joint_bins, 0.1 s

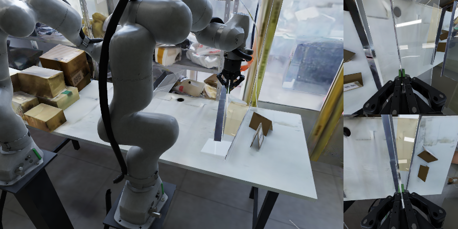R joints 11 1 -37 -120 0 121 -28, 490 -545 252, 0 -1 -100, 5 -100 1, 4. L joints -47 16 13 -115 -40 139 -5, 498 -122 194, -1 -45 -89, 0 -89 45, 6. Camera -494 -577 775, 78 25 -57, 31 -95 0

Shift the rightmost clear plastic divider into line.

122 136 125 136 135 126 122 0 127 135 123 137 122 130 128 0
